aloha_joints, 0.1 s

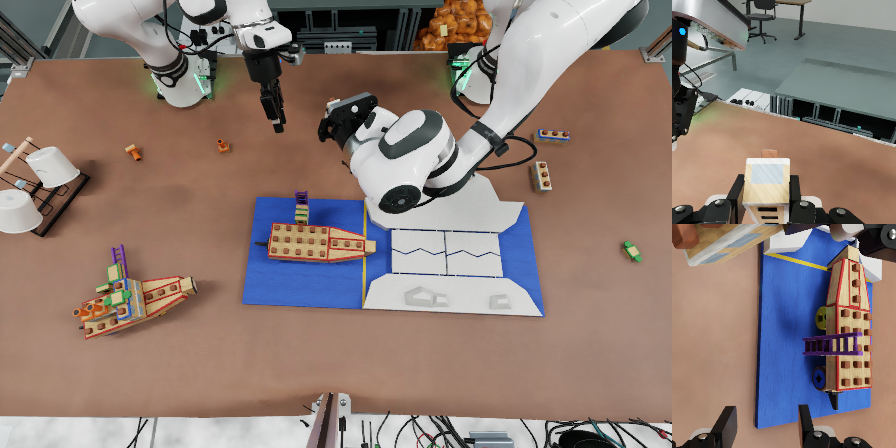R joints 38 -19 19 -150 -33 154 -9, 319 -124 251, 50 15 -85, 86 2 51, 48. L joints -2 43 -48 -86 -27 88 115, 314 18 295, -86 -31 -42, -35 93 4, 32. Camera 826 30 936, -33 -2 -94, 0 100 -2
[-0.039, 0.743, -0.829, -1.504, -0.480, 1.539, 2.003, 0.36, 0.659, -0.328, 0.323, -2.627, -0.571, 2.683, -0.156, 0.54]

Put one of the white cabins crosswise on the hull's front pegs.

[-0.049, 0.783, -0.829, -1.453, -0.472, 1.522, 2.023, 0.00, 0.689, -0.357, 0.365, -2.628, -0.744, 2.690, -0.377, 0.54]
